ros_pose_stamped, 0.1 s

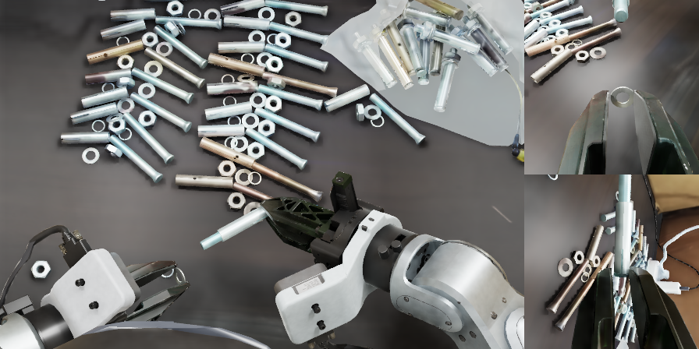R 269 -12 90, 38 79 -48, 49 27 83, 10. L 210 71 56, 54 -72 -43, -80 -61 1, 16. Camera 85 -19 759, 31 3 -95, 9 -100 0
right_pose: {position: {x: 0.2695, y: -0.0124, z: 0.0900}, orientation: {x: 0.325, y: 0.797, z: 0.509, w: 0.029}}
right_gripper: {position: 0.0103}
left_pose: {position: {x: 0.2102, y: 0.0714, z: 0.0560}, orientation: {x: 0.760, y: -0.374, z: 0.475, w: 0.238}}
left_gripper: {position: 0.0158}

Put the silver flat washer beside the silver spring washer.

right_gripper: {position: 0.0000}
left_pose: {position: {x: 0.2041, y: 0.0731, z: 0.0415}, orientation: {x: 0.788, y: -0.384, z: 0.428, w: 0.220}}
left_gripper: {position: 0.0104}
